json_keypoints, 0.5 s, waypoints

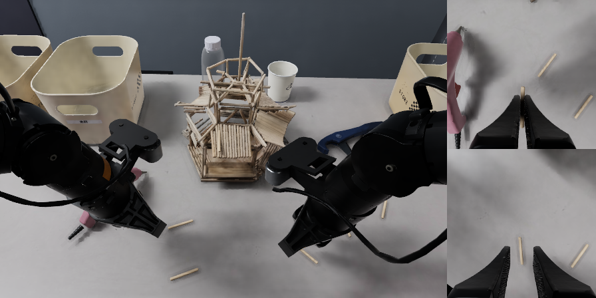R 214 -128 67, 21 15 -97, 63 -78 1, 25. L 233 132 67, 28 -18 -94, -53 -85 0, 3. Camera -18 -2 463, 71 0 -71, 2 -100 1
{"right": {"points": [189.4, -146.4, 183.0, 200.1, -110.5, 66.7, 228.6, -145.9, 67.3]}, "left": {"points": [199.4, 153.5, 180.3, 227.1, 122.0, 67.2, 239.3, 141.3, 67.2]}}

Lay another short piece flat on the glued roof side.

{"right": {"points": [173.6, -168.4, 169.4, 177.8, -130.8, 53.2, 210.7, -163.3, 53.0]}, "left": {"points": [224.8, 92.0, 243.2, 268.5, 67.4, 133.7, 274.6, 86.4, 133.7]}}
